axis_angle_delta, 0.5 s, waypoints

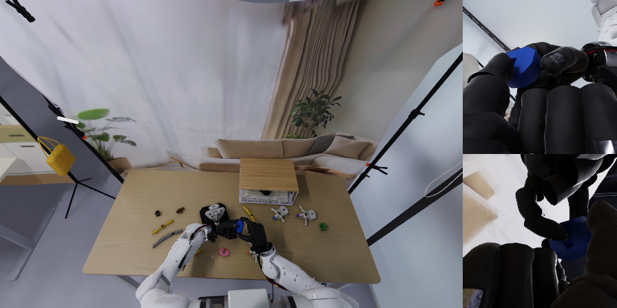R 383 -24 246, 23 97 11, -78 25 -57, 56, tips -15 -110 213, 0 -179 208, -20 -127 106, -7 -125 94, 13 -116 90. L 380 -13 255, -13 -52 85, 9 -86 -51, 18, tips -13 138 205, 4 160 197, -19 130 105, -5 128 94, 12 123 87. Camera -52 61 1270, 67 -4 -74, -5 -100 1

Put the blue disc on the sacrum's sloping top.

right position: -0.3 -2.5 -0.9; rotation: -0.47 0.73 -0.49 0.3; gripper: 6.7; thumb: -0.4 0.3 0.0; index: -0.3 -0.6 0.1
left position: -0.1 0.0 0.1; rotation: -0.18 -0.17 -0.97 0.5; gripper: 0.7; thumb: -0.1 0.0 0.0; index: -0.1 0.1 0.1
